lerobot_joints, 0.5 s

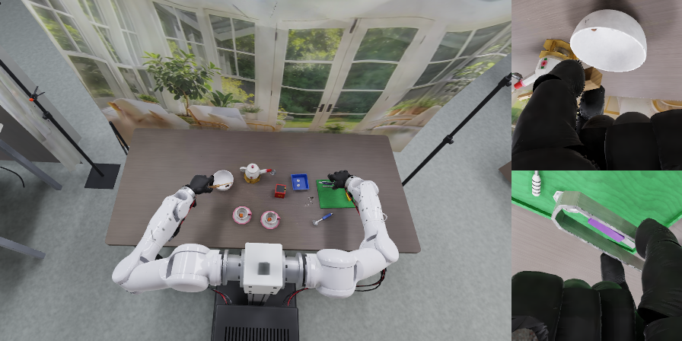R joints -62 -39 54 -61 -45 -32 12, 526 -387 73, -8 50 -86, -100 -1 9, 25, tips 11 -123 195, 14 -162 191, -3 -123 118, 10 -123 107, 24 -121 99. L joints 98 -35 -75 -101 28 -8 -6, 457 241 151, 11 -70 -71, 99 14 2, 9, tips -14 128 193, -15 146 188, -28 122 116, -12 121 111, 6 120 103. Camera -155 36 1408, 49 -1 -87, 2 -100 2
{"right_j1.pos": -62.4, "right_j2.pos": -38.9, "right_j3.pos": 54.3, "right_j4.pos": -60.8, "right_j5.pos": -44.9, "right_j6.pos": -31.8, "right_j7.pos": 12.1, "right_grip.pos": 27, "right_thumb_x.pos": 11.0, "right_thumb_y.pos": -123.0, "right_thumb_z.pos": 195.2, "right_index_x.pos": 13.6, "right_index_y.pos": -162.1, "right_index_z.pos": 190.6, "right_middle_x.pos": -2.6, "right_middle_y.pos": -123.0, "right_middle_z.pos": 118.5, "right_ring_x.pos": 10.0, "right_ring_y.pos": -123.4, "right_ring_z.pos": 107.5, "right_little_x.pos": 23.6, "right_little_y.pos": -120.5, "right_little_z.pos": 99.2, "left_j1.pos": 97.8, "left_j2.pos": -34.9, "left_j3.pos": -74.7, "left_j4.pos": -100.9, "left_j5.pos": 28.3, "left_j6.pos": -8.4, "left_j7.pos": -5.8, "left_grip.pos": 9, "left_thumb_x.pos": -13.7, "left_thumb_y.pos": 128.3, "left_thumb_z.pos": 193.3, "left_index_x.pos": -14.8, "left_index_y.pos": 146.1, "left_index_z.pos": 187.8, "left_middle_x.pos": -27.5, "left_middle_y.pos": 122.4, "left_middle_z.pos": 116.4, "left_ring_x.pos": -11.9, "left_ring_y.pos": 120.6, "left_ring_z.pos": 111.3, "left_little_x.pos": 6.1, "left_little_y.pos": 119.6, "left_little_z.pos": 103.4}

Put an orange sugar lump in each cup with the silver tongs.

{"right_j1.pos": -59.8, "right_j2.pos": -43.0, "right_j3.pos": 52.8, "right_j4.pos": -51.2, "right_j5.pos": -48.0, "right_j6.pos": -35.0, "right_j7.pos": 7.4, "right_grip.pos": 28, "right_thumb_x.pos": 11.1, "right_thumb_y.pos": -122.9, "right_thumb_z.pos": 195.3, "right_index_x.pos": 13.7, "right_index_y.pos": -162.1, "right_index_z.pos": 190.5, "right_middle_x.pos": -2.6, "right_middle_y.pos": -123.0, "right_middle_z.pos": 118.5, "right_ring_x.pos": 10.0, "right_ring_y.pos": -123.4, "right_ring_z.pos": 107.4, "right_little_x.pos": 23.6, "right_little_y.pos": -120.5, "right_little_z.pos": 99.2, "left_j1.pos": 97.8, "left_j2.pos": -34.9, "left_j3.pos": -74.7, "left_j4.pos": -100.9, "left_j5.pos": 28.3, "left_j6.pos": -8.4, "left_j7.pos": -5.8, "left_grip.pos": 0, "left_thumb_x.pos": -14.3, "left_thumb_y.pos": 129.0, "left_thumb_z.pos": 193.1, "left_index_x.pos": -14.8, "left_index_y.pos": 146.1, "left_index_z.pos": 187.9, "left_middle_x.pos": -27.5, "left_middle_y.pos": 122.4, "left_middle_z.pos": 116.4, "left_ring_x.pos": -11.9, "left_ring_y.pos": 120.6, "left_ring_z.pos": 111.3, "left_little_x.pos": 6.2, "left_little_y.pos": 119.6, "left_little_z.pos": 103.4}
